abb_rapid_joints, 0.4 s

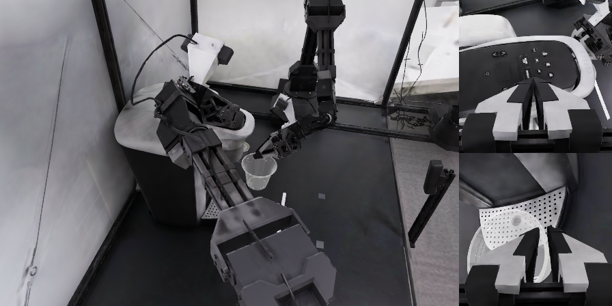R joints 13 12 31 113 -67 -24, 86 -87 125, 81 23 -54, -1 -92 -40, 8. L joints 38 -7 3 -41 58 63, 184 53 357, -9 -79 -61, -97 20 -11, 0. Camera 11 654 800, 16 -72 -67, -98 -22 0
T_ROB_R: MoveAbsJ [12.7,12.1,31.2,113.4,-66.9,-24.3], vmax, fine, tool0;
T_ROB_R: g_MoveTo 8.3;
T_ROB_L: MoveAbsJ [37.9,-6.7,3.2,-40.6,58.3,63.4], vmax, fine, tool0;
T_ROB_L: g_MoveTo 0.0;

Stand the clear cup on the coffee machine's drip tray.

T_ROB_R: MoveAbsJ [7.1,16.5,24.7,110.7,-63.6,-27.3], vmax, fine, tool0;
T_ROB_R: g_MoveTo 5.4;
T_ROB_L: MoveAbsJ [38.3,-8.0,2.7,-41.4,58.3,63.9], vmax, fine, tool0;
